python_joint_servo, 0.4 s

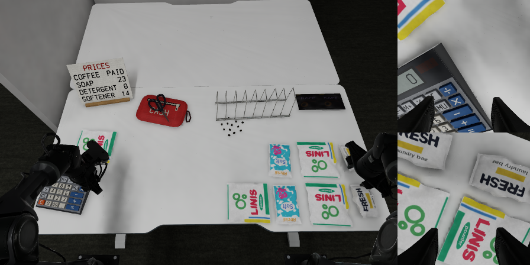R joints -26 89 -57 -11 54 51, 258 -471 143, 7 -21 -98, -94 -33 0, 51. L joints 7 92 -46 11 44 41, 268 368 87, 7 16 -99, -65 -74 -16, 52. Camera 14 -7 861, 48 2 -88, 0 -100 -2
right.servo_j([-0.445, 1.557, -0.998, -0.200, 0.948, 0.890])
right.gripper.move(0.051)
left.servo_j([0.125, 1.611, -0.810, 0.185, 0.773, 0.709])
left.gripper.move(0.052)

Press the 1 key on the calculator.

right.gripper.move(0.052)
left.servo_j([0.296, 1.671, -0.823, 0.364, 0.757, 0.651])
